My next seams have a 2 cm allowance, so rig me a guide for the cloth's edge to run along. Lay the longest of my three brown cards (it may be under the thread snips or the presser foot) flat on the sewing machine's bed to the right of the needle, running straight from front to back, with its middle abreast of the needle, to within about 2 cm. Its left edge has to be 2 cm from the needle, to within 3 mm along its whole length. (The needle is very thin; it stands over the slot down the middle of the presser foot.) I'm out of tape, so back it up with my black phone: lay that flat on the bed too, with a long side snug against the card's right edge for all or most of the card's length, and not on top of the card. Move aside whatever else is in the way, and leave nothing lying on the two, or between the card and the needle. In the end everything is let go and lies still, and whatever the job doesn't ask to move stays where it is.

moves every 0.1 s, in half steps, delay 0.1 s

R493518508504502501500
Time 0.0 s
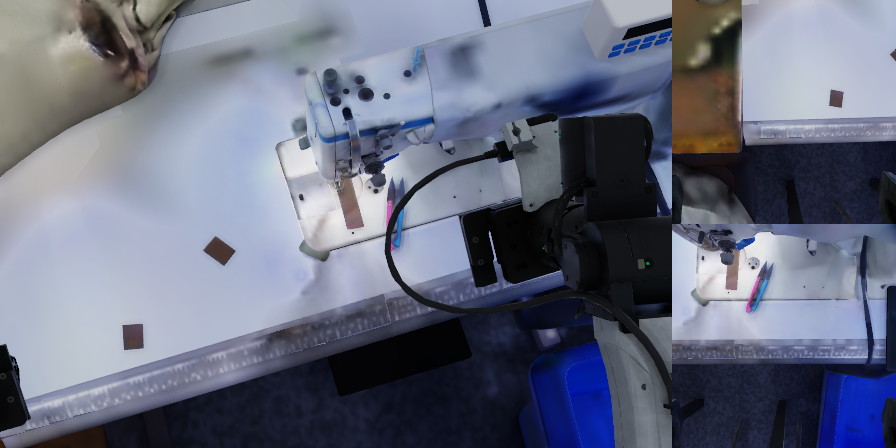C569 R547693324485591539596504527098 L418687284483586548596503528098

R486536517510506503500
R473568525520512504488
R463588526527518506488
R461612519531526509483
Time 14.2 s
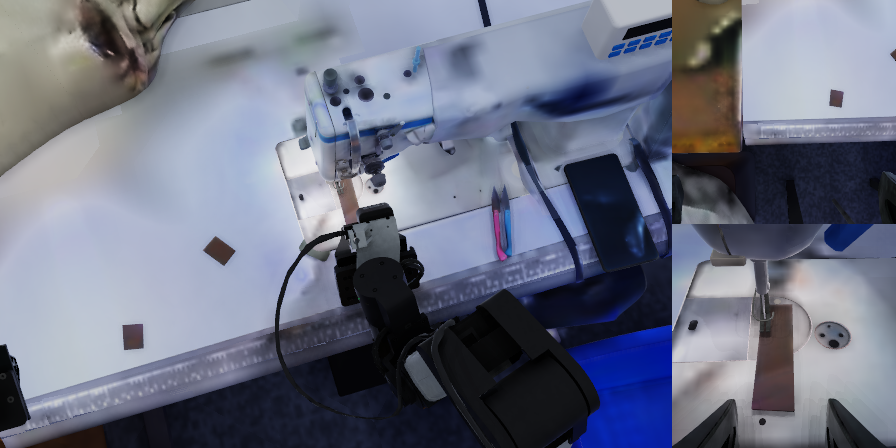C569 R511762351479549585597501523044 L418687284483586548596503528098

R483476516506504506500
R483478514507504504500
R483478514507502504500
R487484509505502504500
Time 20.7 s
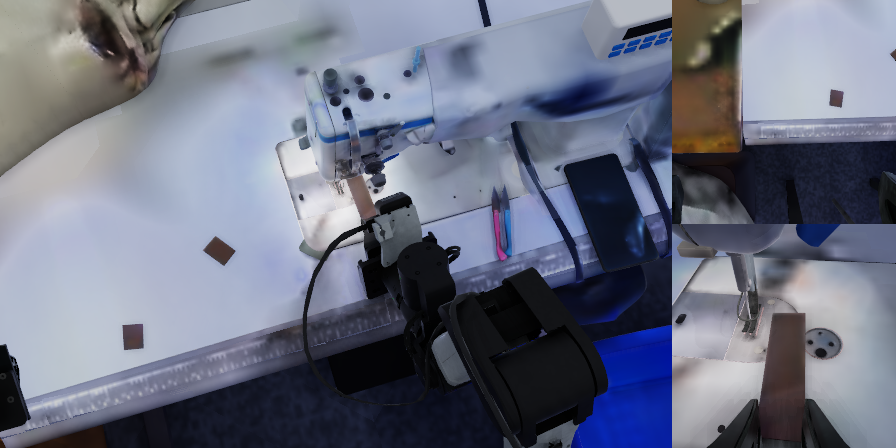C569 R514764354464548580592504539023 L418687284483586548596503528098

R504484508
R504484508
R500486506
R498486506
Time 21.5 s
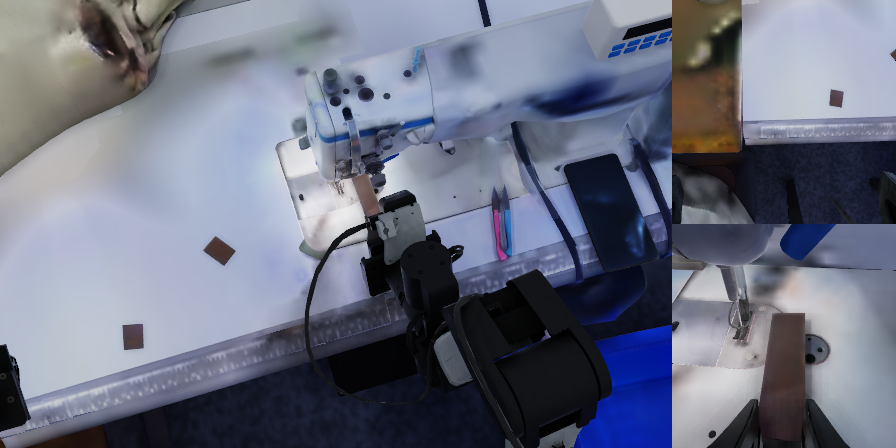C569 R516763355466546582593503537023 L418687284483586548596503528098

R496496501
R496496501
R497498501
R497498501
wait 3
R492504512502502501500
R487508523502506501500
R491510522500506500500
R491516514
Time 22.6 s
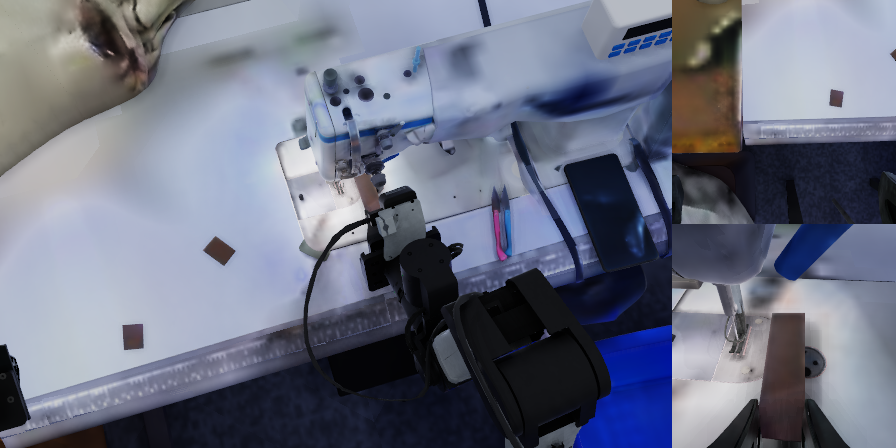C569 R515761358467544584594502535023 L418687284483586548596503528098

R494518506
R492518504
R491518503
R491518503
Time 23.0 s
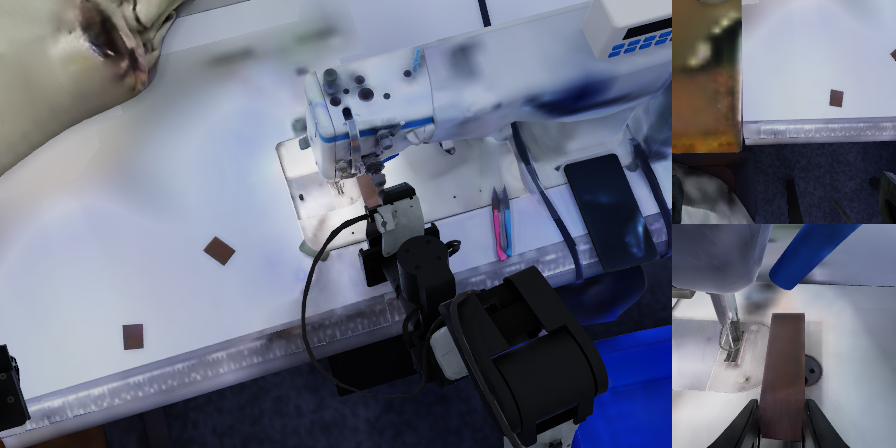C569 R515761358468544584594502534023 L418687284483586548596503528098

R493514502
R496510501
R498506499
R499504497
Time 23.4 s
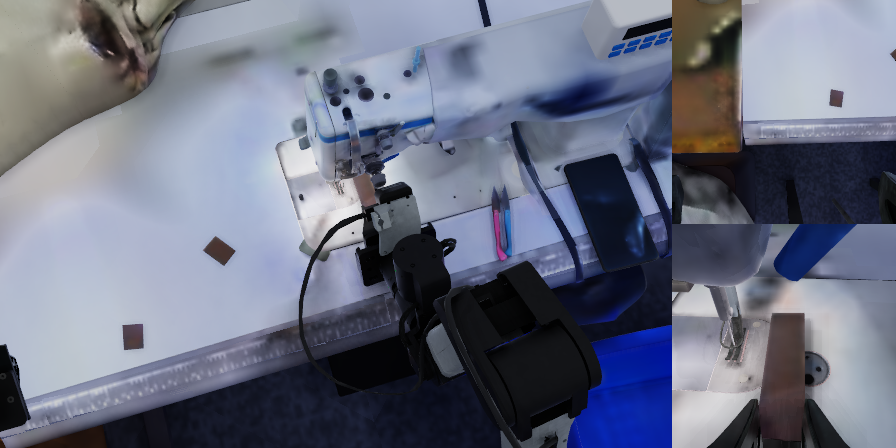C569 R514763358468545584594503534023 L418687284483586548596503528098

hold
hold
hold
hold
R500500500500500500514
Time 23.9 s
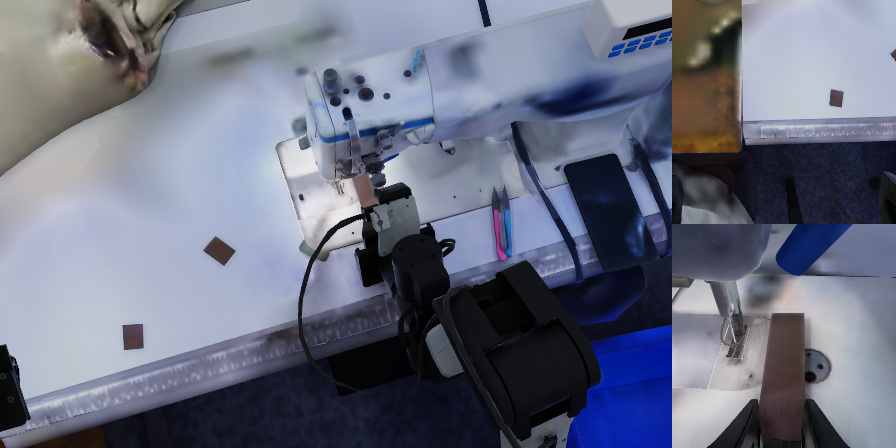C569 R514763358468545583594503534023 L418687284483586548596503528098

R500500500500500500513
R500500500500500500508
hold
R504488487
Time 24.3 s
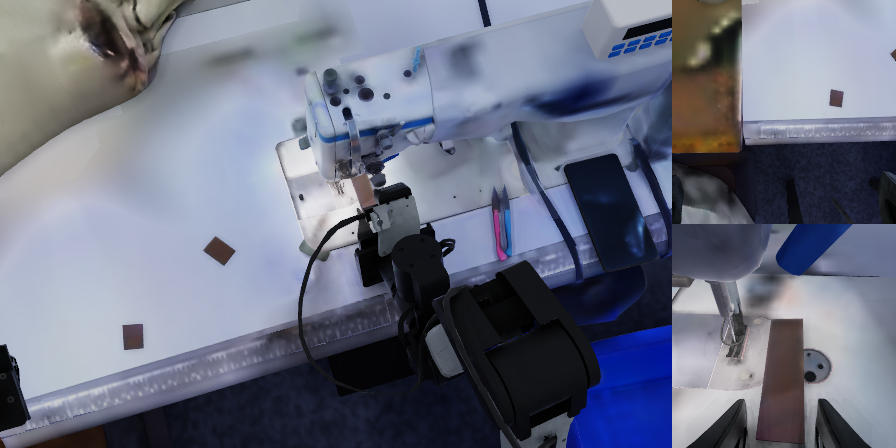C569 R514763358468545583594503534035 L418687284483586548596503528098

R510476474
R514448467
R519424464
R539430470504502501506
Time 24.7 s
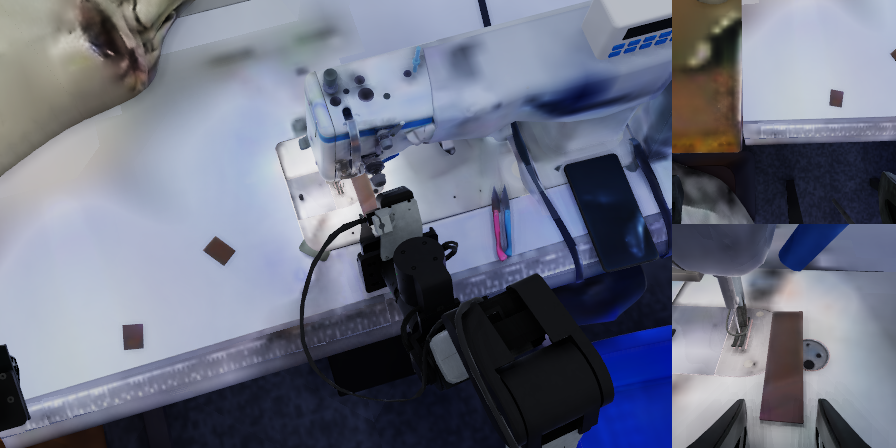C569 R515760355469548582594503534035 L418687284483586548596503528098

R558450476502502501506
R596482475496504499513
R627496476493504496511
R640500474491502495517
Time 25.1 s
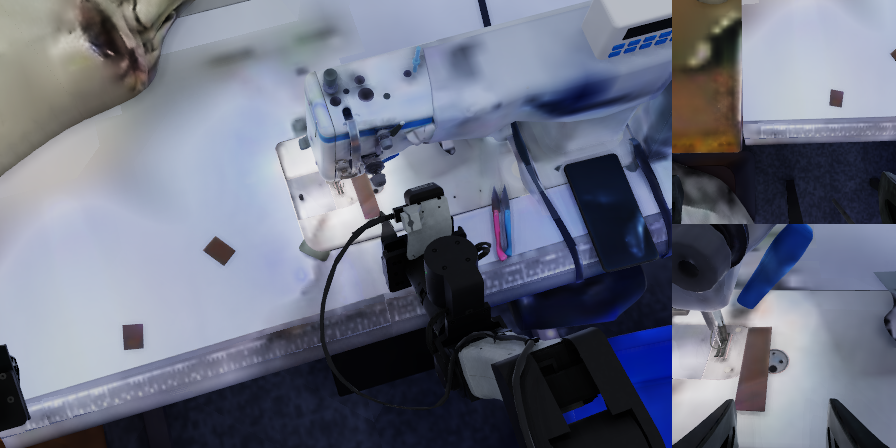C569 R526752353472548583595504530047 L418687284483586548596503528098

R639496472491496495512
R633494470493494496517
R629492469495490496511
R626490472497488497517
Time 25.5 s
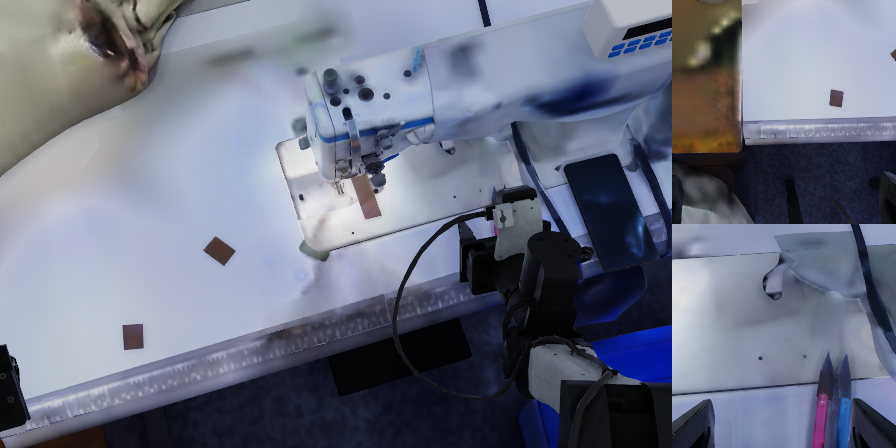C569 R554754349481557580598505520069 L418687284483586548596503528098

R627478483501488496512
R627464495508488494517
R629468496507488492511
R616492492506486494510
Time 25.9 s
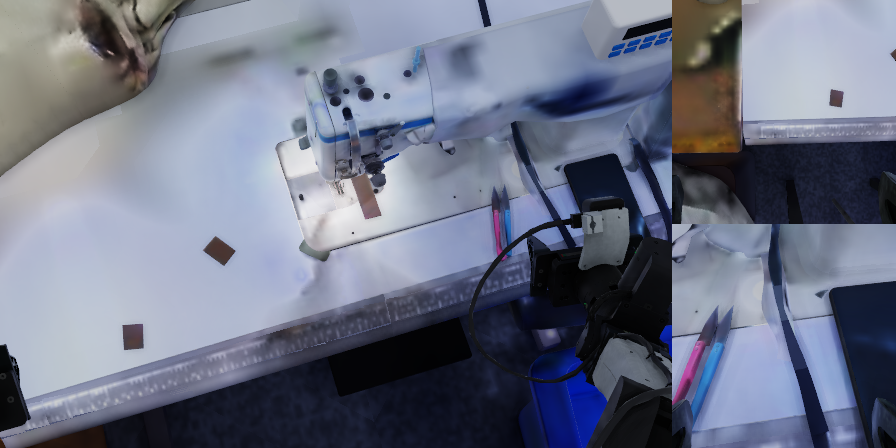C569 R579755345484563576599507515091 L418687284483586548596503528098

R603508492509488492505
R571516493508488494500
R549518492508488496500
R524504497509488497500
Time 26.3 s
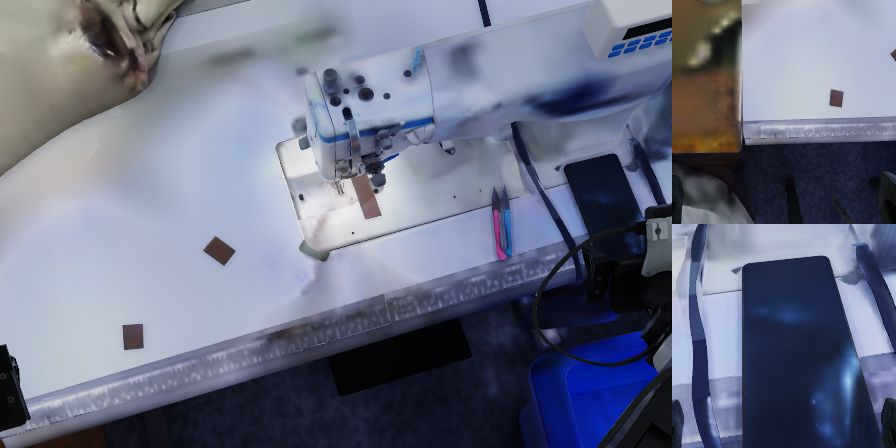C569 R597759343484564575599506516097 L418687284483586548596503528098

R511494499509490499500
R504488501509492499500
R504488501507494498500
R504490499506496500500
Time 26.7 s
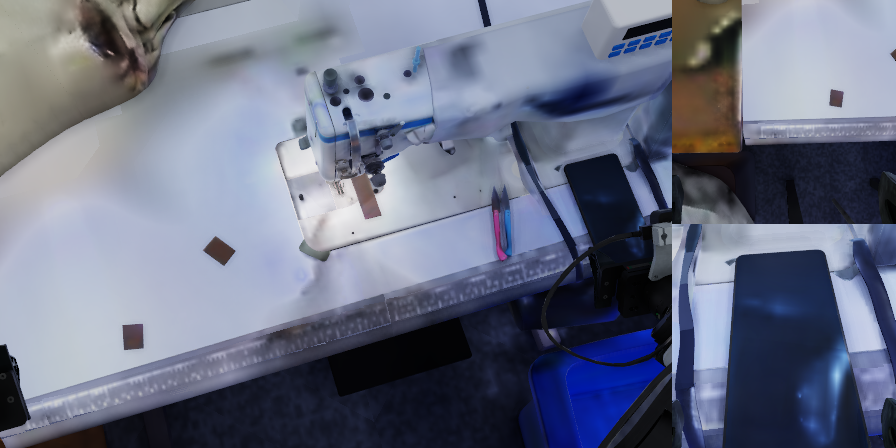C569 R597759343483563575598505518097 L418687284483586548596503528098

R504490499506496500500
R504492499
R502494501
hold
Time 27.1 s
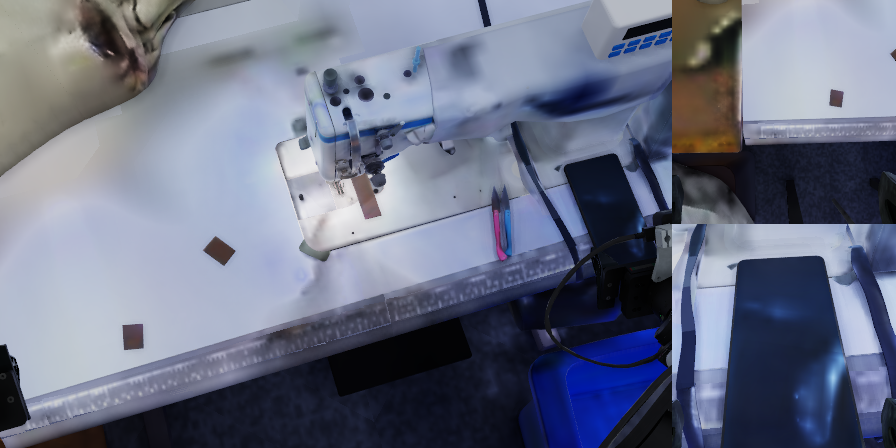C569 R598758343482562577598504520097 L418687284483586548596503528098

hold
hold
hold
R506516502498498499500
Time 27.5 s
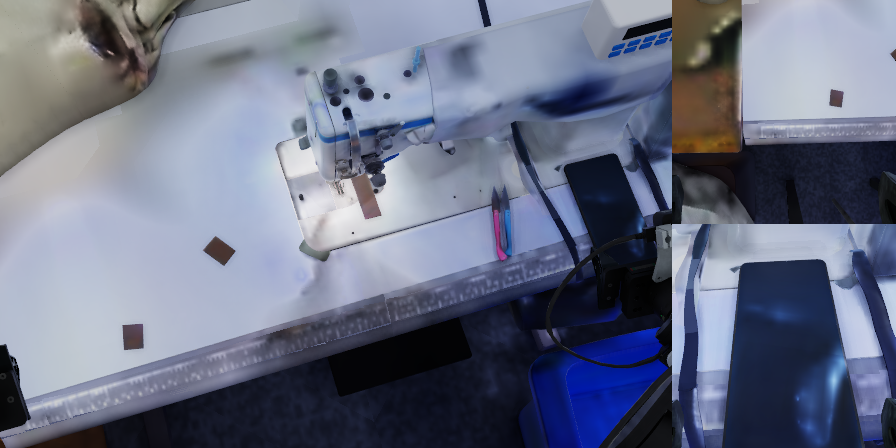C569 R598758343481561577598504521097 L418687284483586548596503528098

R510532503498494499500
R508538500
R502532501
R499514502
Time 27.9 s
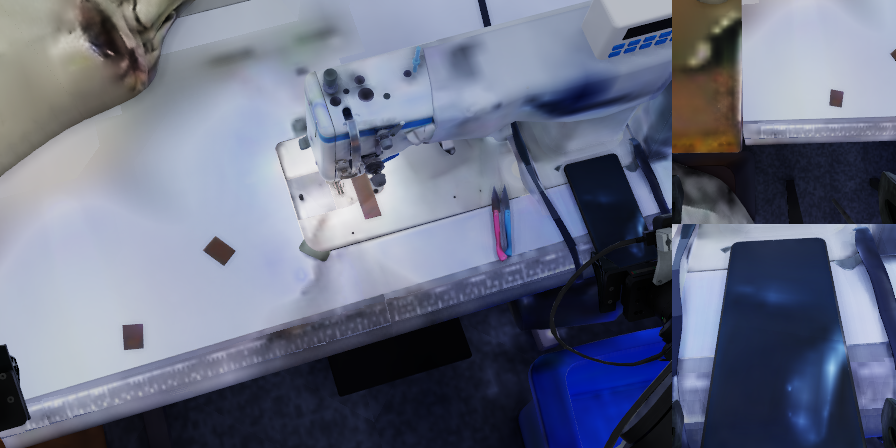C569 R599763343479562576597505522098 L418687284483586548596503528098

R496506499
R496502499
hold
hold
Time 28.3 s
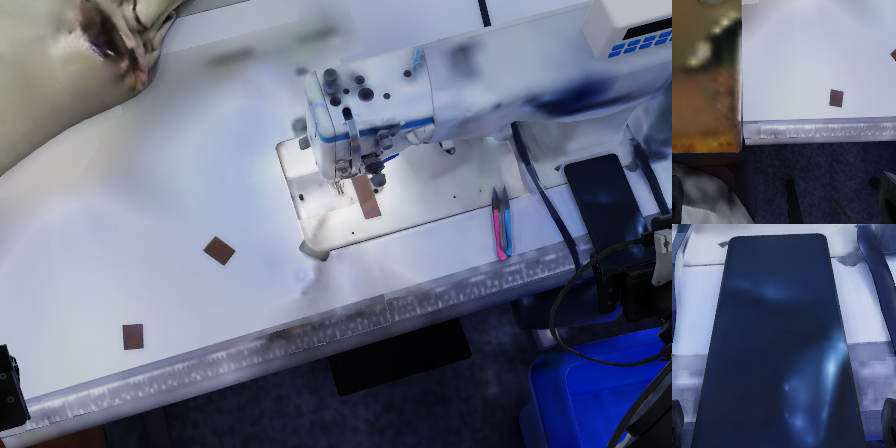C569 R599764344479562576597505523098 L418687284483586548596503528098

hold
R497502497
R497502497
R497502497
R497504497
R497504497
R497504497
R497504497
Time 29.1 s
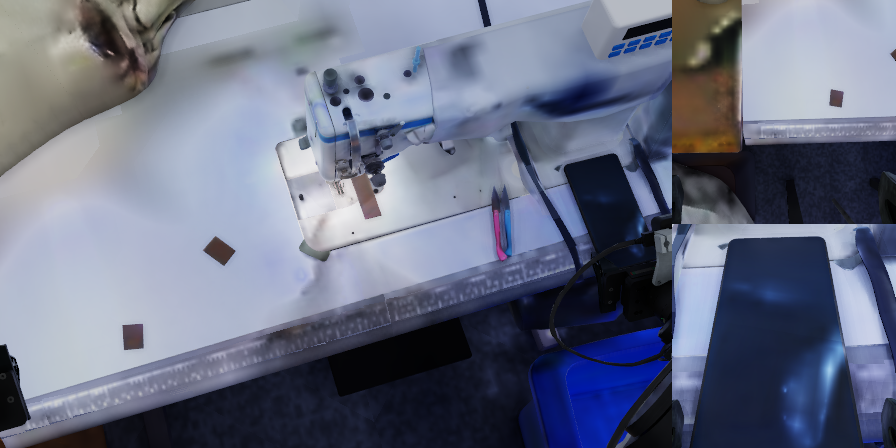C569 R599764344479562576597504523098 L418687284483586548596503528098

R497504497
R497504497
R497504497
R497504497
R497504497
R497504497
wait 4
R500500500500500500477
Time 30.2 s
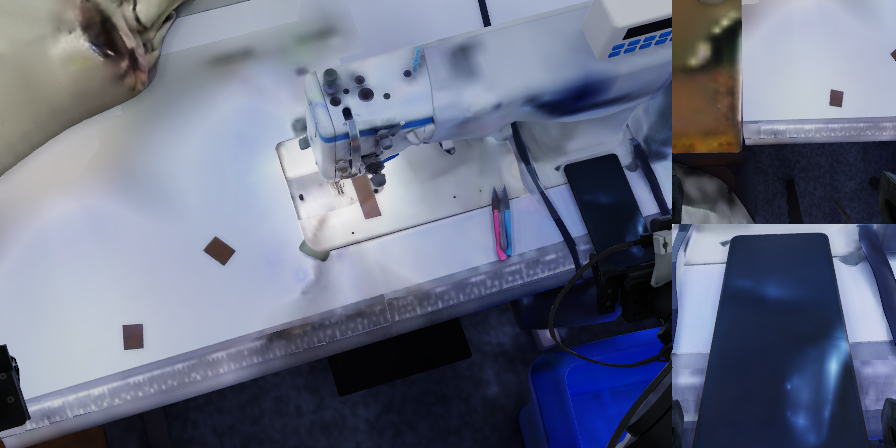C569 R599764343479562576597504523098 L418687284483586548596503528098

R500500500500500500477
R500500500500500500480
R500500500500500500488
R500500500500500500489
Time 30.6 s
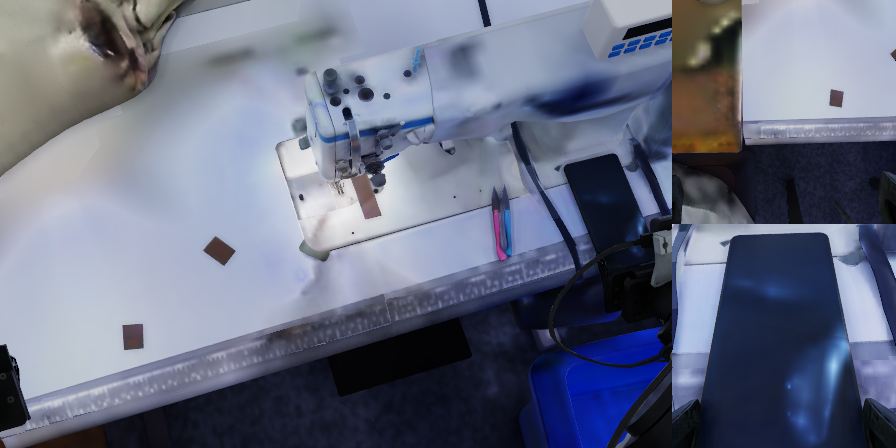C569 R599764343479562576597504523079 L418687284483586548596503528098

R500500500500500500489
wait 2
R502482492504500501490
R504464487508500502490
R499440475513500504490
R495416469520500502490
R469414472523496499490
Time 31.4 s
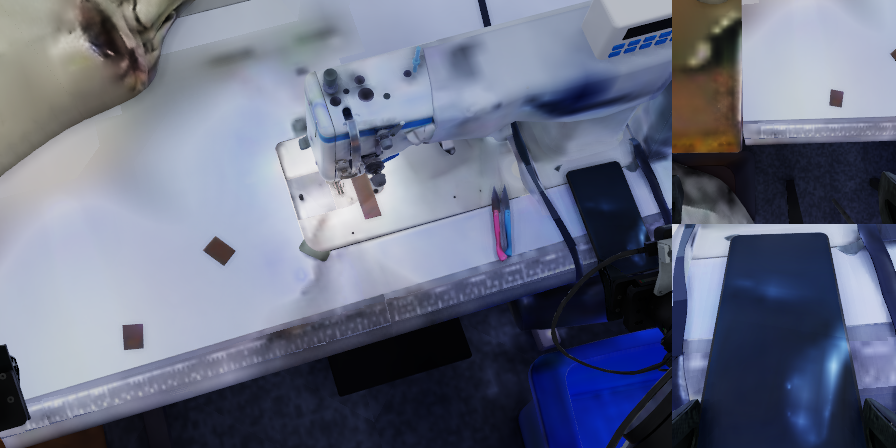C569 R599763339479561576597507521078 L418687284483586548596503528098

R441424475521494498490
R408448474515492500490
R393460473510494501490
R383466491508494500490
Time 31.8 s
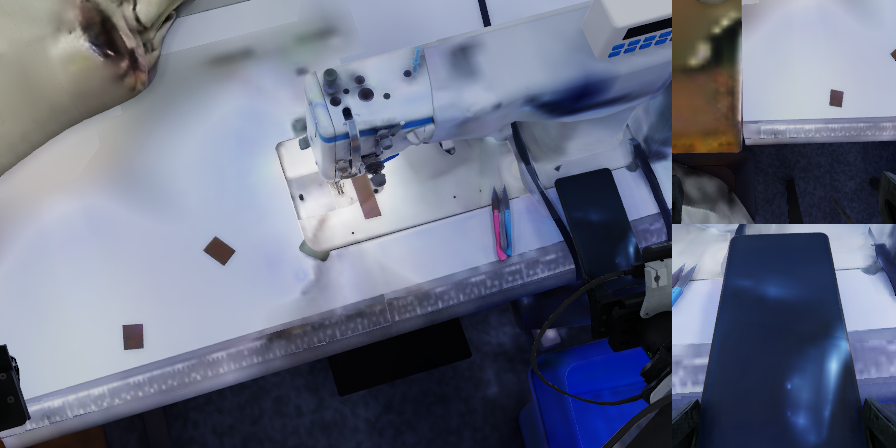C569 R589756333478556580597505523078 L418687284483586548596503528098

R387470507506498500490
R399476530
R408482541499508504490
R424486556497512503490
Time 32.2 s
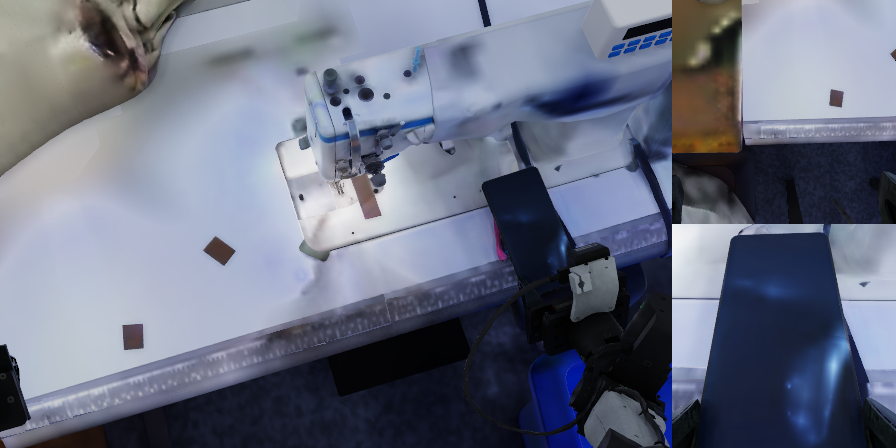C569 R567754334473555579595503531078 L418687284483586548596503528098

R436486564497514501490
R444486573497516501490
R449478583500516500490
R449458599509516499490
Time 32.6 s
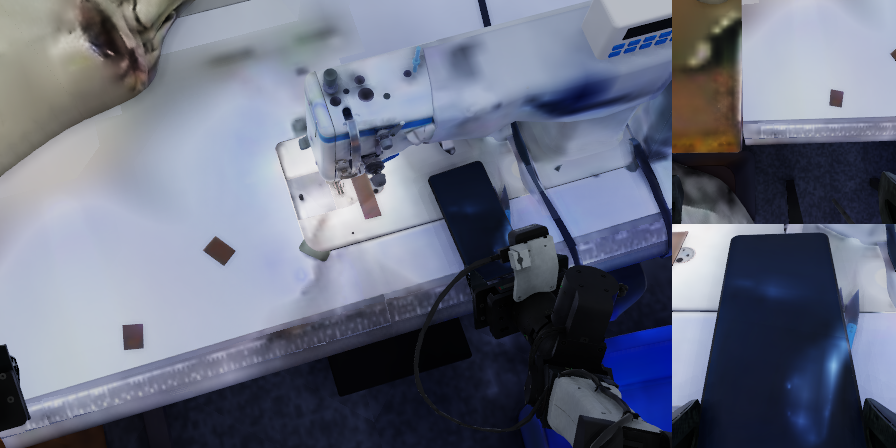C569 R552759339471561574595506532078 L418687284483586548596503528098

R447450605513514498490
R442460599511514497490
R438468592511514499490
R443480577509512499490
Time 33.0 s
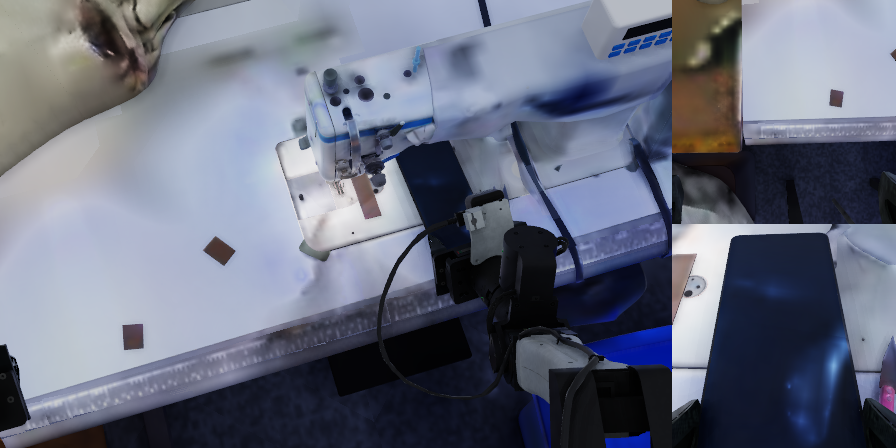C569 R541760349473563573595505531078 L418687284483586548596503528098

R449488564509512499490
R459490550509512499490
R468488542510512501490
R482484532508510500490
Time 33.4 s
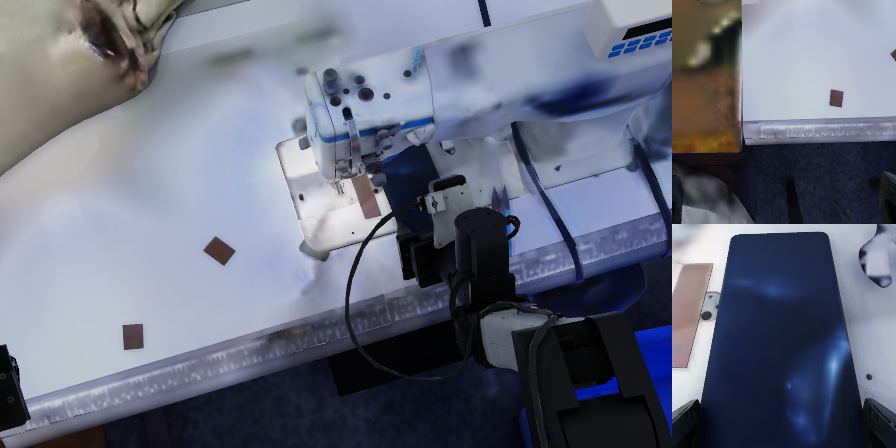C569 R533763354474564572595504530078 L418687284483586548596503528098

R492482527506508500490
R496480526507508498490
R497480524507506498490
R497480524507506498490
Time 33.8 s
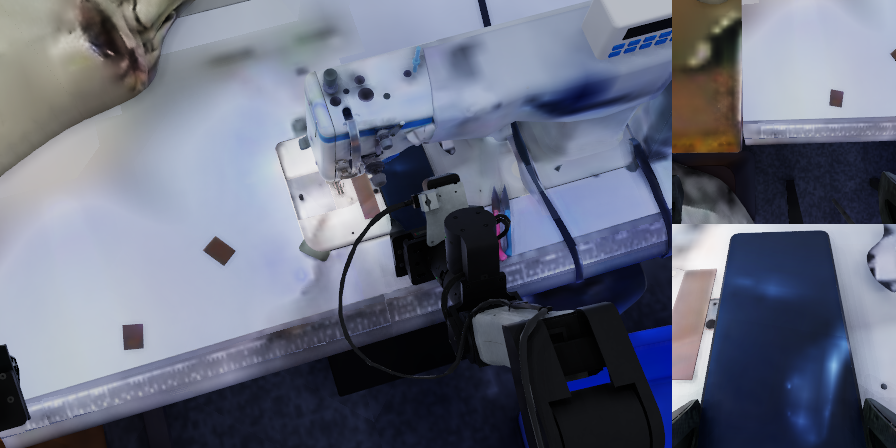C569 R531764355475564573596504529078 L418687284483586548596503528098

R497480524507506498490
R498480520506506500490
R499480516506504502490
R498482512
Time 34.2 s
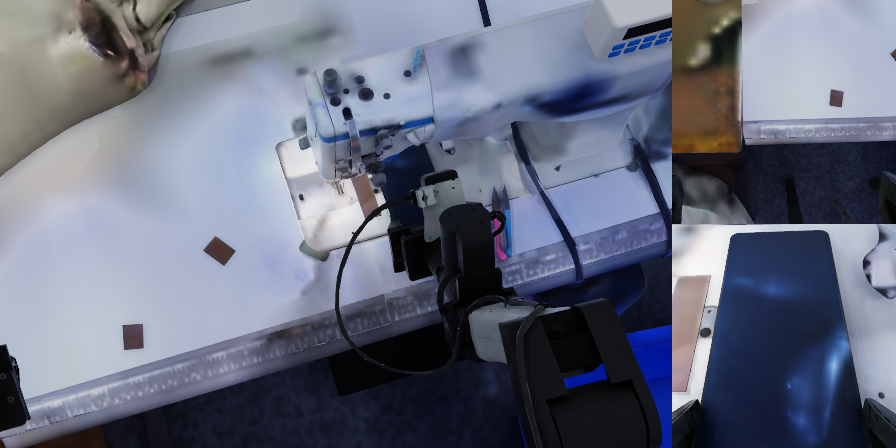C569 R531764357478564574596503527078 L418687284483586548596503528098

R497484510
R496488507
R496490505
R497490503
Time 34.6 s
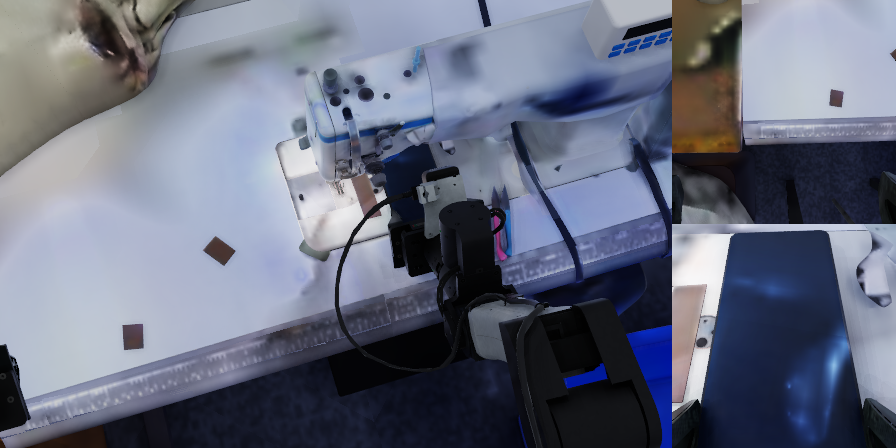C569 R531763358478563574597503526078 L418687284483586548596503528098

R497492501
R497494501
R497494501
R497494501
R500494500
R500494500
R499494502
R500496500
R500496500
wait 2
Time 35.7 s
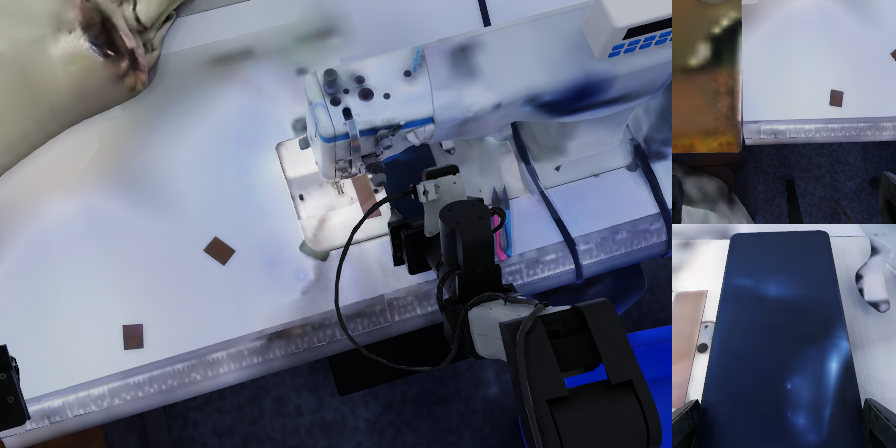C569 R531762358478563575597503526078 L418687284483586548596503528098

hold
R498506499498498499490
R496514499496496499490
R494520498
R494524498
R497526497
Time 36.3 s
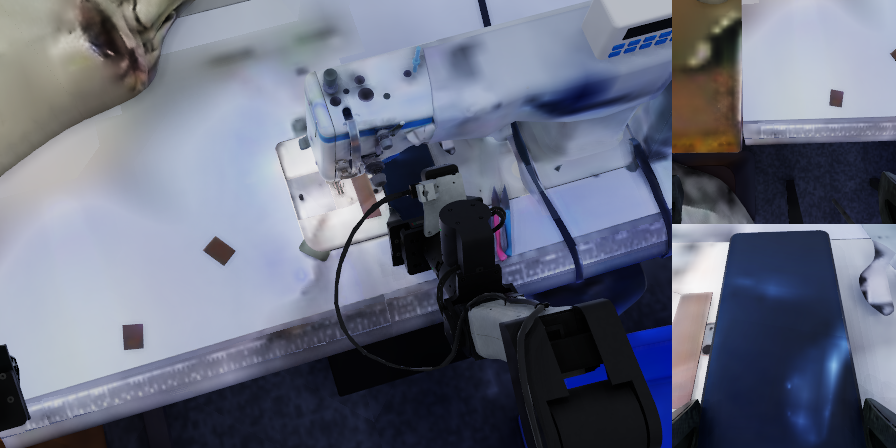C569 R531761359477562575596504527078 L418687284483586548596503528098

R497530495495498496490
R496530492493498496490
R495530490491498495490
R493528489491498495490
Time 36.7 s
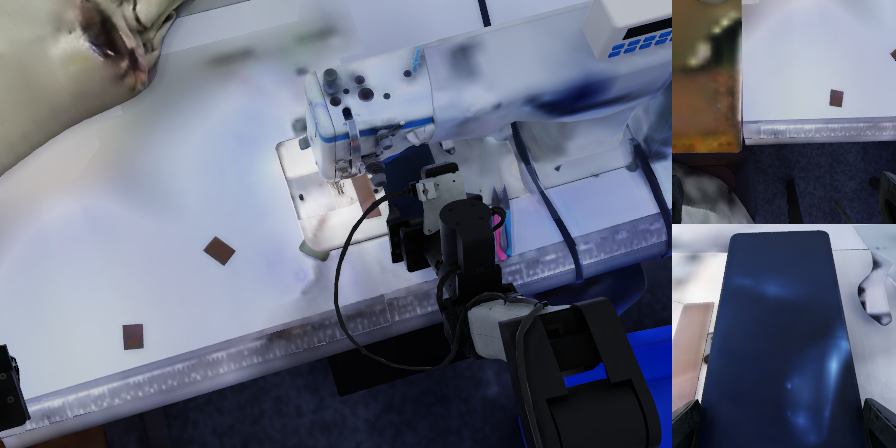C569 R530761359476560576596503527078 L418687284483586548596503528098

R495526490491498495490
R497526491493500496490
R498524493493500496490
R498522493493500496490
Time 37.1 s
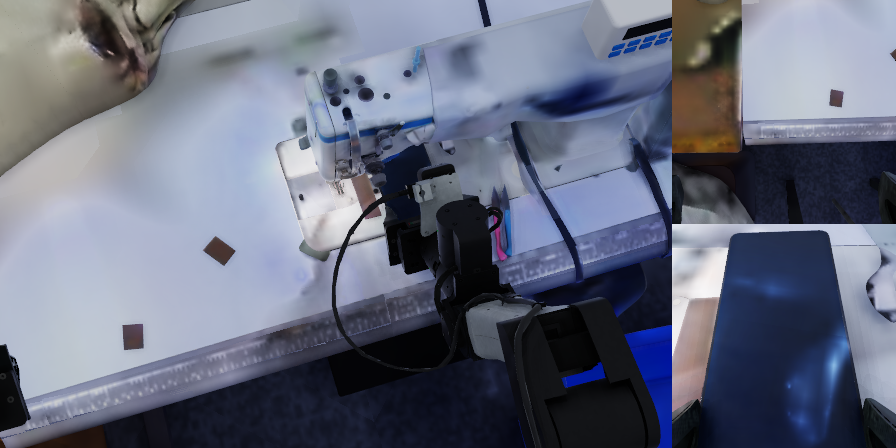C569 R529761359476561575596503528078 L418687284483586548596503528098

R500522494495500496490
R500522494495500496490
R502522494495500496490
R504520495495500496490
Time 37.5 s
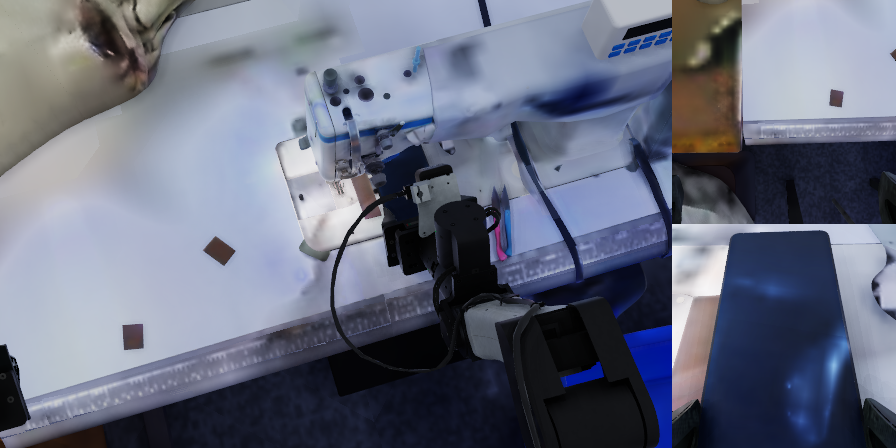C569 R529762358475562575596504529078 L418687284483586548596503528098

R503514497
R503508499
R503504499
hold
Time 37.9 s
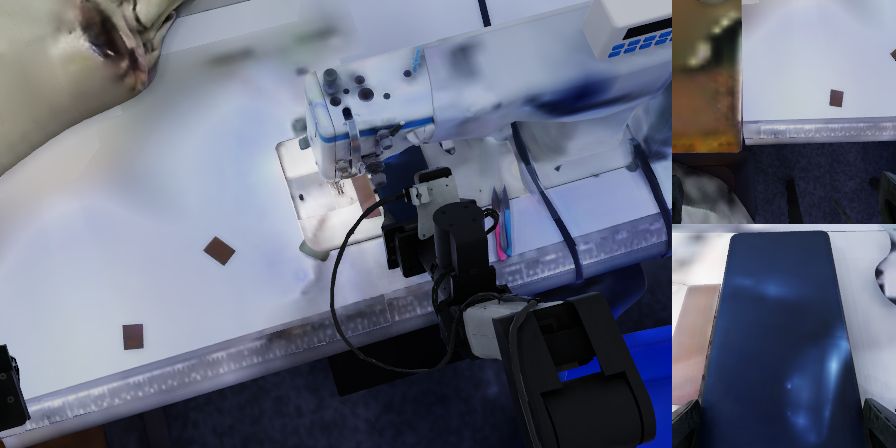C569 R529764358476563574596503528078 L418687284483586548596503528098

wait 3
R500500500
R498500499
R496500499
R496500499
R494500498
R494500498
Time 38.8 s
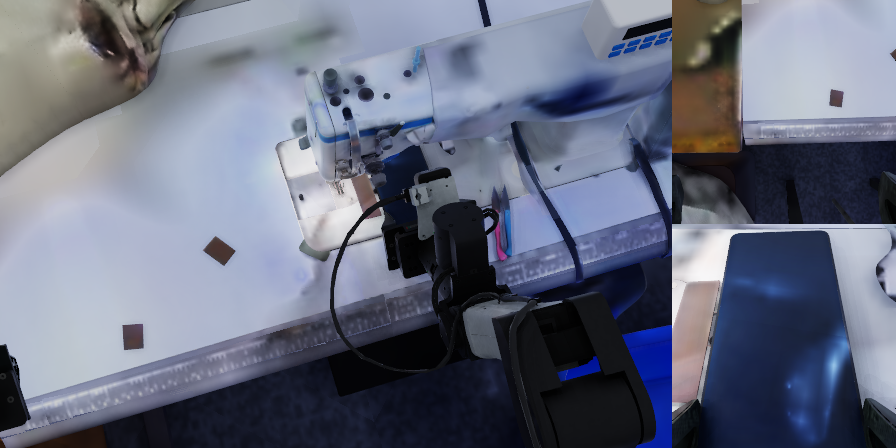C569 R529764358476563574596503528078 L418687284483586548596503528098

R494500498
R496500499
hold
hold
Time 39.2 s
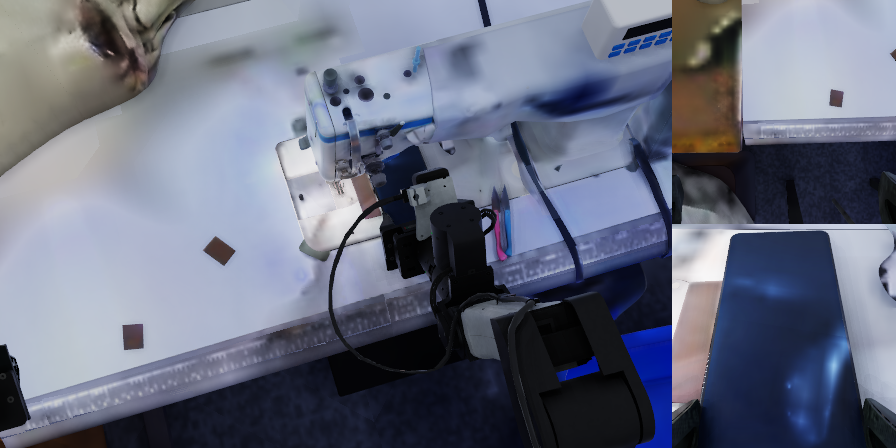C569 R528764358476563574596502529078 L418687284483586548596503528098

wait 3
R500500500499500502518
R500500500499500502518
R500500500499500502512
hold
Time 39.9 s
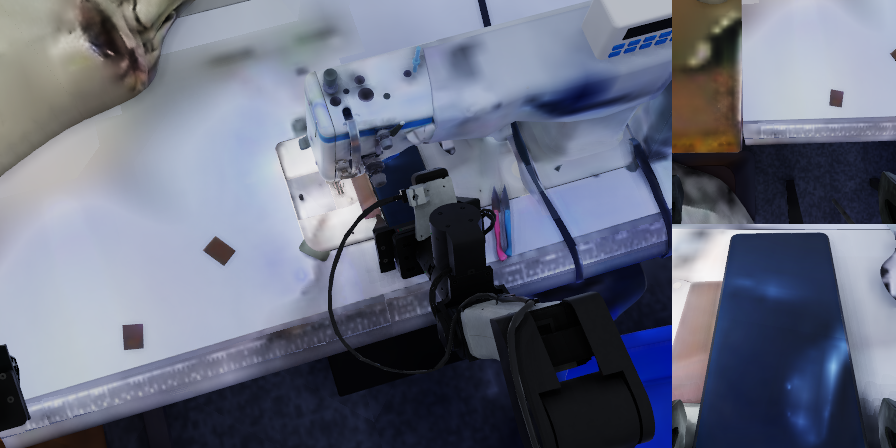C569 R528764358476563574596502529095 L418687284483586548596503528098

R504490487
R508480475
R522462455
R537454434
R551456424
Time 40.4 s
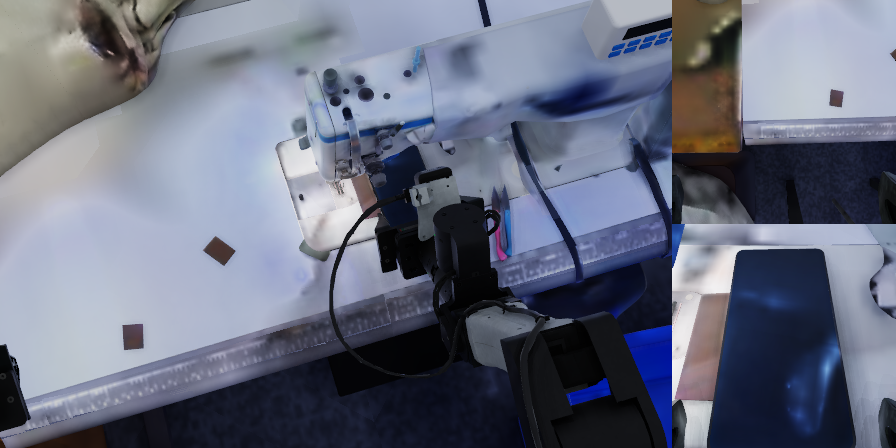C569 R529758355476562575596503529095 L418687284483586548596503528098

R560458426
R552472439
R539484449
R522506463495496496500
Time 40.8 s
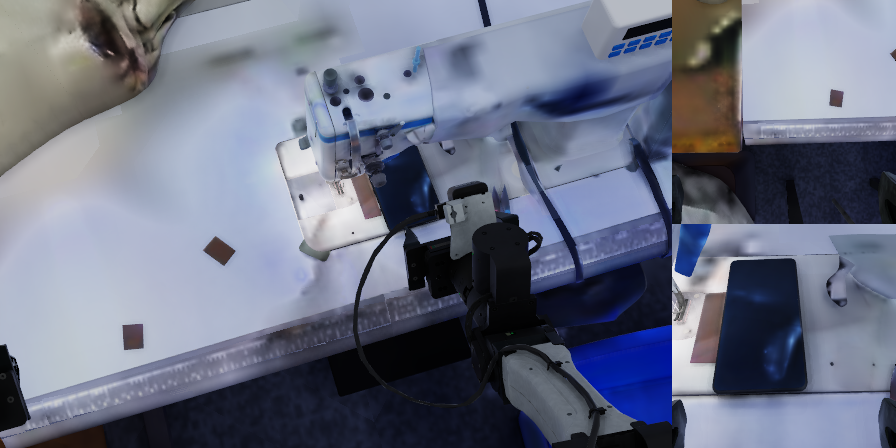C569 R537748347477561576596504527095 L418687284483586548596503528098

R513520471493496496500
R510526476492496498500
R509528478492498498500
R509526478492498498500
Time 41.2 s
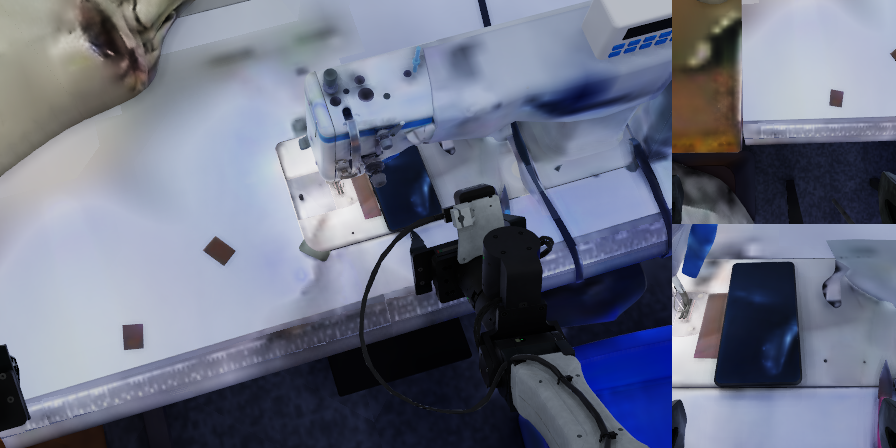C569 R538746345476560576596503528095 L418687284483586548596503528098

R509526478492498498500
R507520483
R505510491
R502504494
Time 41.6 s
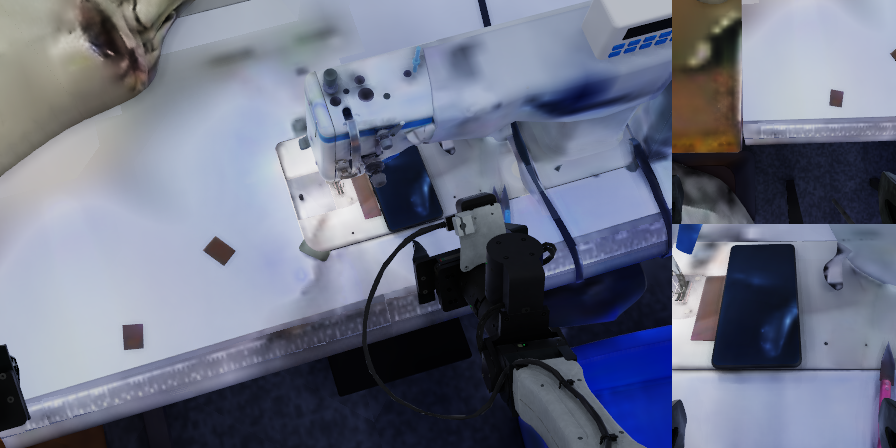C569 R539749343476563574596503529095 L418687284483586548596503528098

hold
hold
hold
hold
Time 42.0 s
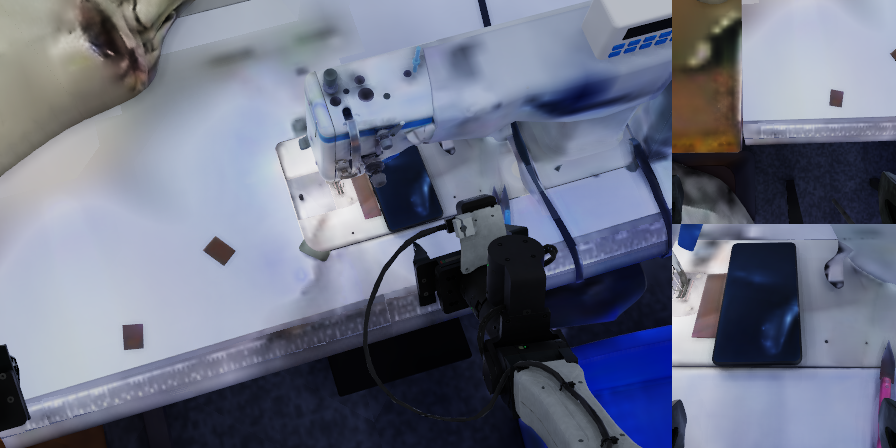C569 R539749342475563574596503529095 L418687284483586548596503528098

hold
hold
hold
hold
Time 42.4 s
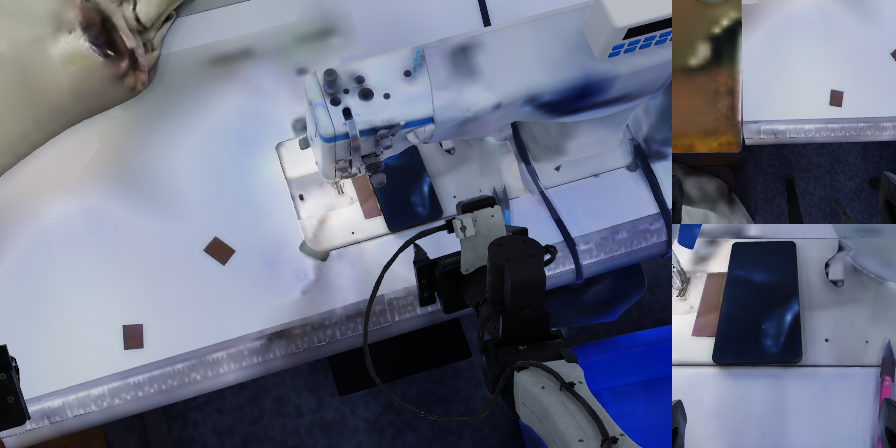C569 R539749342475563574596503529095 L418687284483586548596503528098

hold
hold
hold
hold
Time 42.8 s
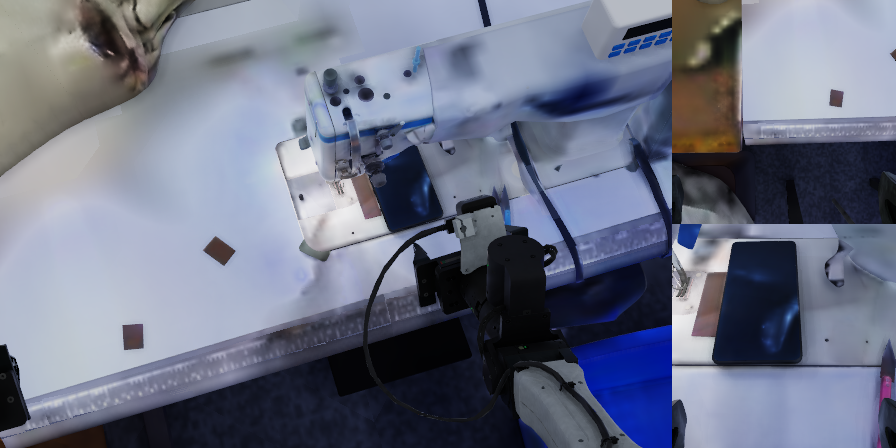C569 R539749342475563574596503529095 L418687284483586548596503528098

hold
hold
hold
hold
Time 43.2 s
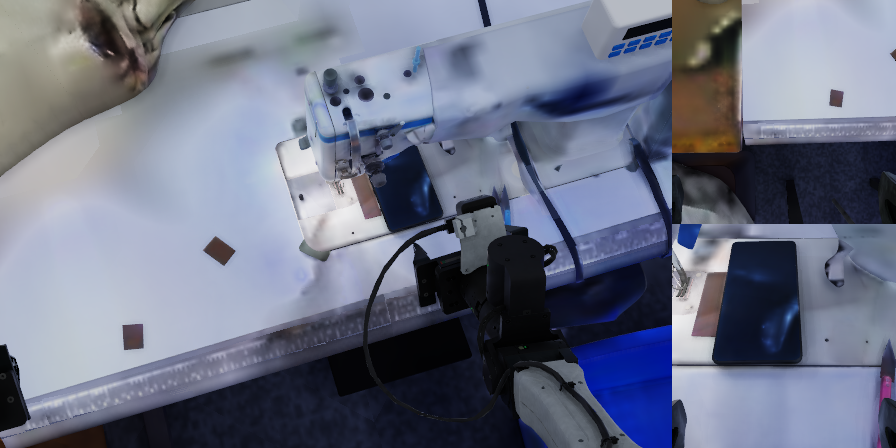C569 R539749342475563574596503529095 L418687284483586548596503528098

done
